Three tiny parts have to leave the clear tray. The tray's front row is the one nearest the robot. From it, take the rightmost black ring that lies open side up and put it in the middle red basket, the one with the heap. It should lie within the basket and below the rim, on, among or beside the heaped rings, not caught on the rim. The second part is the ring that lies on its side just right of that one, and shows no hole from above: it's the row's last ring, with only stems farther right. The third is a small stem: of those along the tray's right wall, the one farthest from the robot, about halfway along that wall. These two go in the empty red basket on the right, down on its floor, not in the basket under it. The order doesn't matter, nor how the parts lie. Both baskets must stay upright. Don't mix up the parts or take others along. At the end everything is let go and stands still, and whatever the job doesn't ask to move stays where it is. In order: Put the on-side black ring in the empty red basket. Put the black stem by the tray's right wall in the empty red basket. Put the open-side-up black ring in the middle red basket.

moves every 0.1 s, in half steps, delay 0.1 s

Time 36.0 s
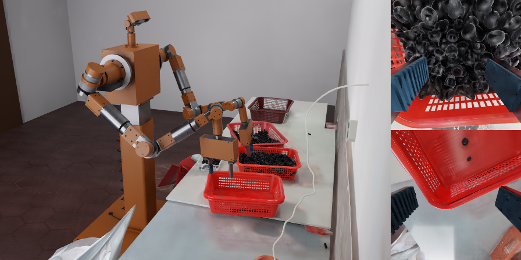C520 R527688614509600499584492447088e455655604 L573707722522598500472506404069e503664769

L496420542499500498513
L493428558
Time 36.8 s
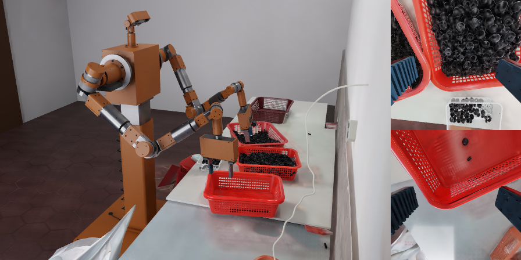C520 R527688614509600499584492447088e455655604 L572690731522597499472506404088e506663771

hold
hold
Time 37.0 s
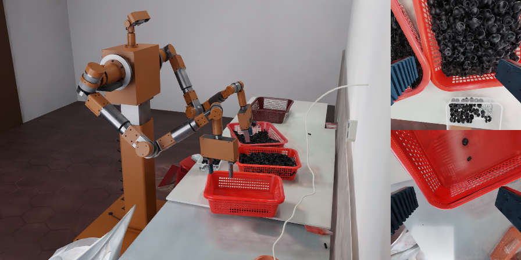C520 R527688614509600499584492447088e455655604 L572690731522597499472506404088e506663771

hold
hold
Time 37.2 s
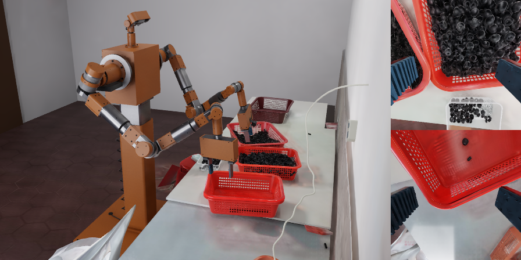C520 R527688614509600499584492447088e455655604 L572690731522597499472506404088e506663771

hold
hold
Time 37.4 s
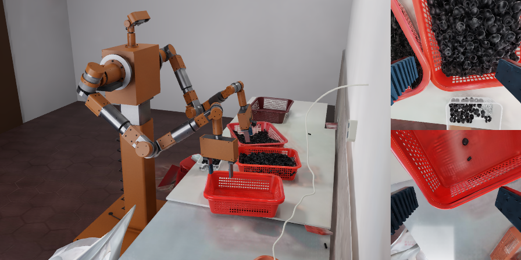C520 R527688614509600499584492447088e455655604 L572690731522597499472506404088e506663771

hold
hold
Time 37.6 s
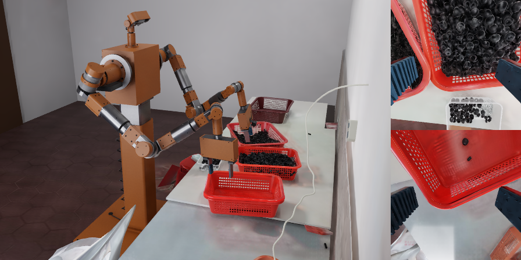C520 R527688614509600499584492447088e455655604 L572690731522597499472506404088e506663771

done
